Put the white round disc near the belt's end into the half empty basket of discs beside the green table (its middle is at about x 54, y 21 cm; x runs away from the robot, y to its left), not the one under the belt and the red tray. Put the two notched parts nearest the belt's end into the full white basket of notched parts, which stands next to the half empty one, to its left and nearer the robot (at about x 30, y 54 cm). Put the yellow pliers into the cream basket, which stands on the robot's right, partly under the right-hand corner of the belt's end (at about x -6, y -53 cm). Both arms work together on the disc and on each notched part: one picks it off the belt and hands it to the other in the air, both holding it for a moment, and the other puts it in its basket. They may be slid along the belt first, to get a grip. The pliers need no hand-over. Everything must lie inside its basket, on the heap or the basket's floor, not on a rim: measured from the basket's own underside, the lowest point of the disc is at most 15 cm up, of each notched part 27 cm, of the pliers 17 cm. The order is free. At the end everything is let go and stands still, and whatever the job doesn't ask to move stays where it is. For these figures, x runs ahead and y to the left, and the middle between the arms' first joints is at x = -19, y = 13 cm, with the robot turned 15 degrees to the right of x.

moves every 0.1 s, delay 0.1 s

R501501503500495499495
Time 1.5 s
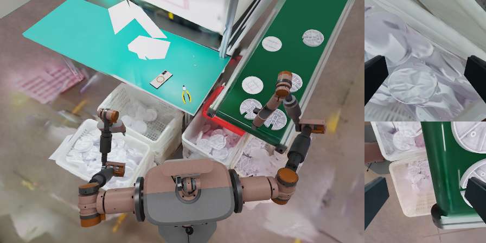C563 R596748375499600503571498571078e647737365 L391813389501600501600499509078e389793327

R505502506500492498495 L500497502
R507504510500486498489e519488491 L500497502
R509505514500481497490e523485488 L500498501
R512506517500477496483
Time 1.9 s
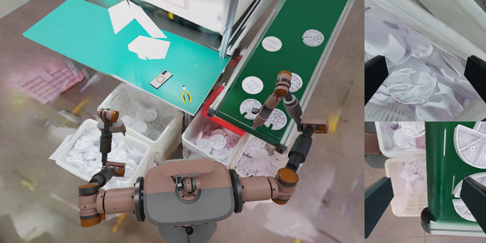C563 R596749378499600504554497584067e649736364 L391813389501600501600499509078e389793327

R512507519500472496486
R512507520500470495481
R512508521501469495485e513491492
R512508520501470496482e514490491
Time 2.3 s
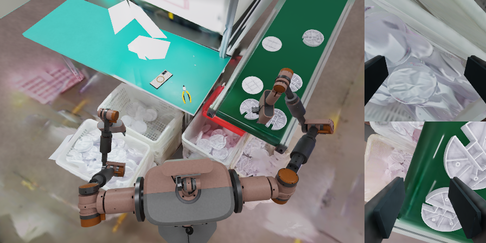C563 R599751386503600507510493599042e653733362 L391813389501600501600499509078e389793327

R513507519500472496486
R511509517500477496486
R510511515500482497490
R509516509500491498495
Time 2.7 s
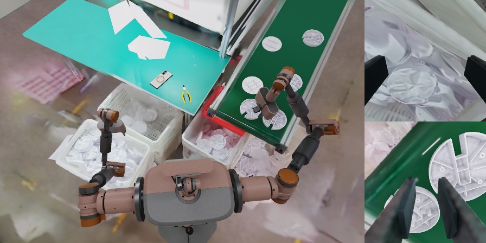C563 R602754393504599510468492594020e656731359 L391813389501600501600499509078e389793327

R508520505500498498500
R506514502
R505506500
R504501500
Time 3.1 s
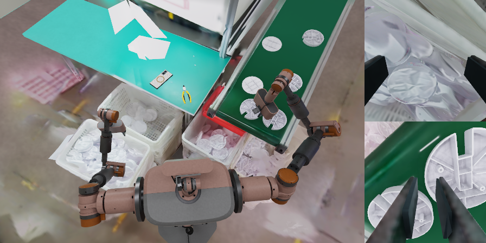C563 R603759395505599510462492592017e658733357 L391813389501600501600499509078e389793327

R505501500
R505501500
R504501500
R503501500
R502500500
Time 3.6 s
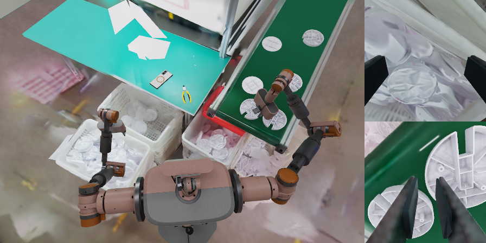C563 R604759395505599510463492592017e659733357 L391813389501600501600499509078e389793327

hold
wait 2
R502512502
R503524502
R504528502
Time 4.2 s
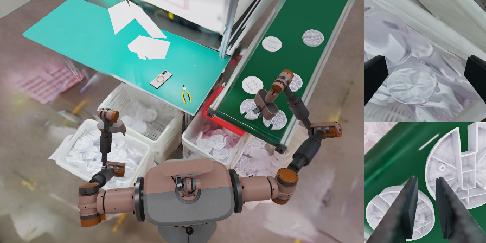C563 R604762396505599510463492593017e659734356 L391813389501600501600499509078e389793327

R503526501
R502523501
R502521501
R501512501
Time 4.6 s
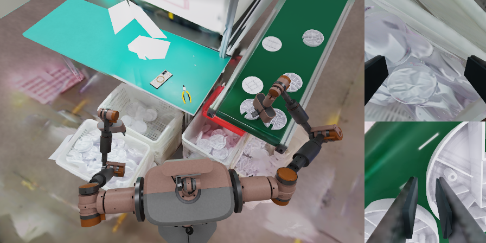C563 R605772397505599510464493593017e662738352 L391813389501600501600499509078e389793327

R501504500
R500500500500500500482
R500500500500500500482
hold
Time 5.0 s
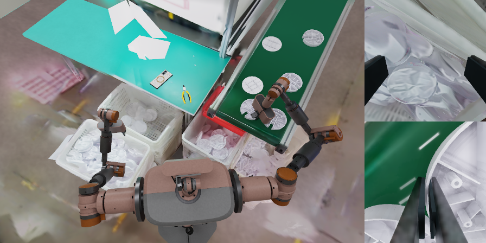C563 R606774397505599510463493593003e662739351 L391813389501600501600499509078e389793327

hold
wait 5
R499487499 L501491501501500497495
R498475497 L503482501501500493495
R483465499500497502498 L508469503502499487490
